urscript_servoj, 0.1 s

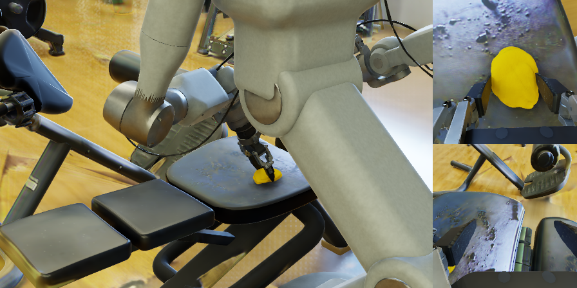R joints -117 59 48 113 25 -3 -16, 312 -333 172, 80 21 -56, 28 -96 4, 100. L joints 46 -79 36 -86 25 40 50, 242 -166 15, -5 -42 -90, -99 13 -1, 56. Camera -795 776 720, 73 -55 -41, -60 -80 0
servoj([-2.0473, 1.0288, 0.8453, 1.9785, 0.4430, -0.0598, -0.2872]) # right
rq_move(0) # right
servoj([0.7996, -1.3739, 0.6209, -1.4932, 0.4402, 0.7032, 0.8766]) # left
rq_move(113) # left

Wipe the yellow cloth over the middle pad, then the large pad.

servoj([0.8517, -1.3755, 0.6075, -1.5213, 0.4944, 0.7088, 0.8964]) # left
rq_move(39) # left
